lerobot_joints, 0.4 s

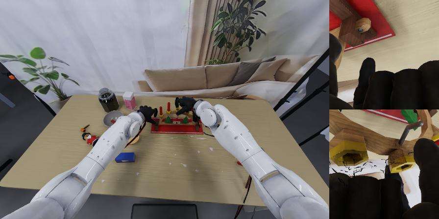R joints -59 -63 54 -77 -39 -4 19, 587 -86 158, 1 77 -64, -100 2 0, 33, tips 7 -126 205, 17 -161 195, -4 -128 129, 4 -129 100, 23 -132 101. L joints 61 -76 -56 -66 67 -1 -15, 587 62 72, 0 -50 -87, 100 -1 0, 36, tips -20 136 197, -7 177 190, -21 138 96, -6 135 87, 10 128 81. Camera 90 -17 708, 67 1 -74, 1 -100 -1
{"right_j1.pos": -58.6, "right_j2.pos": -62.8, "right_j3.pos": 54.4, "right_j4.pos": -76.9, "right_j5.pos": -38.9, "right_j6.pos": -3.6, "right_j7.pos": 18.7, "right_grip.pos": 34, "right_thumb_x.pos": 7.0, "right_thumb_y.pos": -126.2, "right_thumb_z.pos": 204.7, "right_index_x.pos": 17.1, "right_index_y.pos": -160.9, "right_index_z.pos": 195.2, "right_middle_x.pos": -4.1, "right_middle_y.pos": -128.1, "right_middle_z.pos": 128.6, "right_ring_x.pos": 4.4, "right_ring_y.pos": -128.7, "right_ring_z.pos": 100.2, "right_little_x.pos": 23.4, "right_little_y.pos": -131.6, "right_little_z.pos": 101.1, "left_j1.pos": 61.3, "left_j2.pos": -75.7, "left_j3.pos": -55.9, "left_j4.pos": -66.2, "left_j5.pos": 67.1, "left_j6.pos": -1.0, "left_j7.pos": -15.0, "left_grip.pos": 39, "left_thumb_x.pos": -20.1, "left_thumb_y.pos": 136.4, "left_thumb_z.pos": 197.2, "left_index_x.pos": -6.9, "left_index_y.pos": 176.7, "left_index_z.pos": 190.0, "left_middle_x.pos": -20.6, "left_middle_y.pos": 138.4, "left_middle_z.pos": 96.0, "left_ring_x.pos": -5.9, "left_ring_y.pos": 134.9, "left_ring_z.pos": 86.8, "left_little_x.pos": 10.5, "left_little_y.pos": 127.7, "left_little_z.pos": 80.7}

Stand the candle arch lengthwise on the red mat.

{"right_j1.pos": -57.6, "right_j2.pos": -61.4, "right_j3.pos": 55.6, "right_j4.pos": -80.8, "right_j5.pos": -37.5, "right_j6.pos": -1.8, "right_j7.pos": 22.3, "right_grip.pos": 40, "right_thumb_x.pos": 6.1, "right_thumb_y.pos": -125.3, "right_thumb_z.pos": 205.2, "right_index_x.pos": 16.7, "right_index_y.pos": -161.9, "right_index_z.pos": 195.8, "right_middle_x.pos": -4.1, "right_middle_y.pos": -128.1, "right_middle_z.pos": 128.6, "right_ring_x.pos": 4.4, "right_ring_y.pos": -128.7, "right_ring_z.pos": 100.2, "right_little_x.pos": 23.4, "right_little_y.pos": -131.6, "right_little_z.pos": 101.1, "left_j1.pos": 61.3, "left_j2.pos": -75.7, "left_j3.pos": -55.9, "left_j4.pos": -66.2, "left_j5.pos": 67.1, "left_j6.pos": -0.9, "left_j7.pos": -15.0, "left_grip.pos": 43, "left_thumb_x.pos": -20.0, "left_thumb_y.pos": 136.5, "left_thumb_z.pos": 197.2, "left_index_x.pos": -6.8, "left_index_y.pos": 176.6, "left_index_z.pos": 189.9, "left_middle_x.pos": -20.6, "left_middle_y.pos": 138.4, "left_middle_z.pos": 96.0, "left_ring_x.pos": -5.9, "left_ring_y.pos": 134.9, "left_ring_z.pos": 86.8, "left_little_x.pos": 10.4, "left_little_y.pos": 127.8, "left_little_z.pos": 80.7}
